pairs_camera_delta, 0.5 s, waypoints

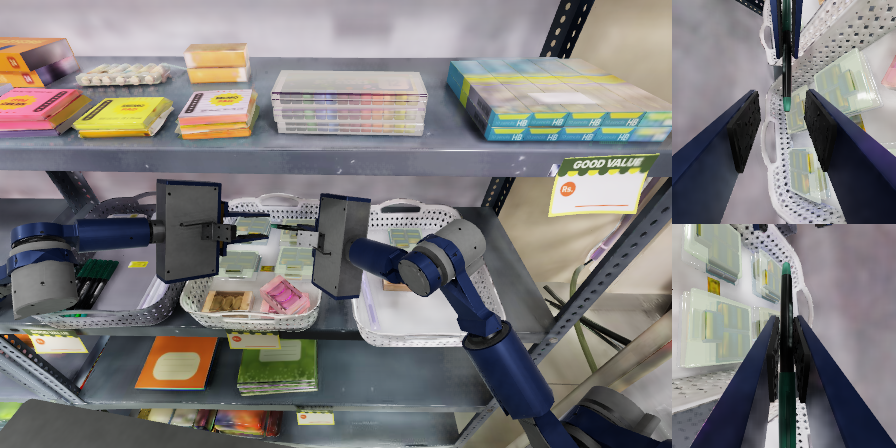R -60 13 620, -50 -14 85, 11 -99 -10, 9. L -144 3 602, 69 -5 72, -8 99 14, 34. Base. Head 10 42. Camera 552, 0 -75 -67

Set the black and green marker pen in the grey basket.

R: position x=-8 y=-3 z=+0 rotation rx=+1.9 ry=+0.0 rz=-1.8 grip=-9 | L: position x=+1 y=+1 z=+3 rotation rx=-0.6 ry=-0.2 rz=-0.3 grip=-5 | base forward=+0 left=+0 turn_left=+0.0 | head pan=+0.0 tilt=-0.2
